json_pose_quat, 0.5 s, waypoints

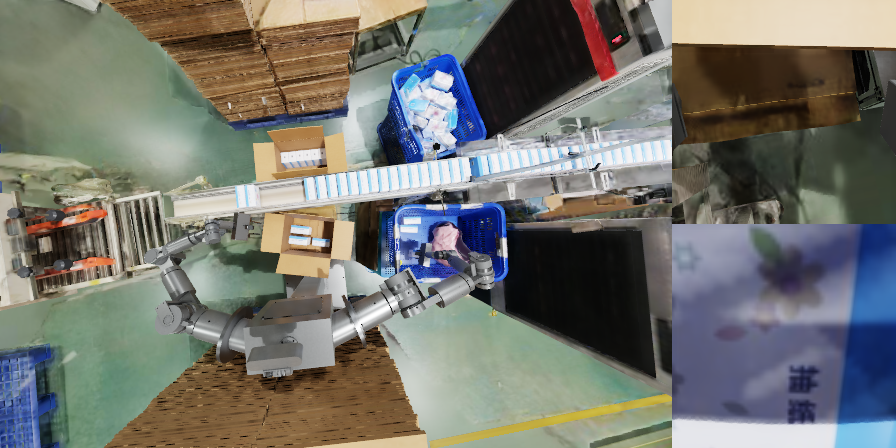R 96 -836 64, -10 4 -99, 95 -31 -11, 56. L 416 295 308, -13 -50 -86, -98 19 3, 65. Camera 336 -214 1592, 4 -1 -100, -10 -99 0
{"right": {"position": [0.096, -0.836, 0.064], "rotation": [0.045, -0.808, -0.587, 0.028], "gripper": 0.056}, "left": {"position": [0.416, 0.295, 0.308], "rotation": [0.216, 0.617, -0.740, 0.158], "gripper": 0.065}}

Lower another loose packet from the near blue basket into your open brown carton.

{"right": {"position": [0.107, -0.831, 0.094], "rotation": [0.041, -0.805, -0.592, 0.025], "gripper": 0.047}, "left": {"position": [0.416, 0.294, 0.308], "gripper": 0.064}}
